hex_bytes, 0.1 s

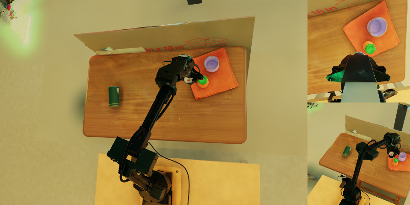R -130 773 204, -1 100 2, 97 2 -25, 31. Camera 879, -30 94 16, 95 30 0

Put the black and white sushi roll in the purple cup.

8928507DB800800800FFF
